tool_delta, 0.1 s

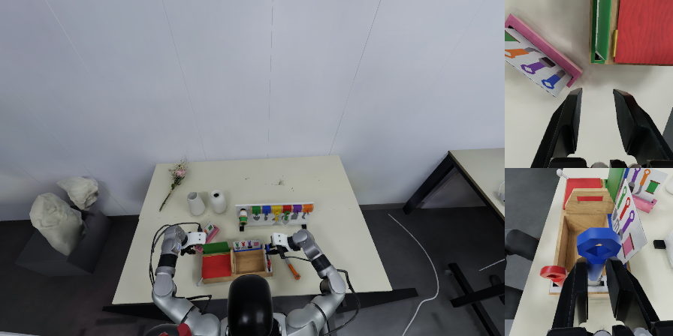R 33 935 342, -85 52 -8, -9 0 100, 14. L -282 961 363, 23 97 4, 11 1 -99, 30. Camera 1076, -2 76 65, 100 3 0

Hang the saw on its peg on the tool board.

R515504494484500507486 L500500500500500500501
